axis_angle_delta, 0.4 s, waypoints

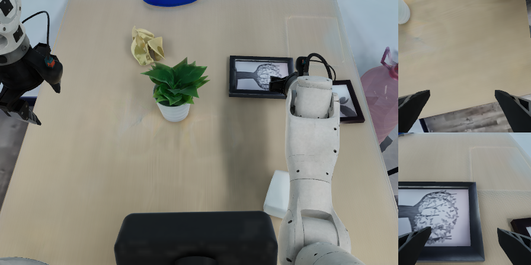R 648 -257 64, 76 -4 -64, -5 -100 0, 79. L 407 317 291, 1 -1 -100, -97 26 -1, 79. Camera -6 -6 847, 53 2 -85, 1 -100 -1

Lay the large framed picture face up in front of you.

right position: 5.8 -2.1 -4.3; rotation: 0.68 -0.73 0.03 0.1; gripper: 7.9
left position: 0.0 0.0 0.0; rotation: 0.12 -0.50 0.86 0.1; gripper: 7.9
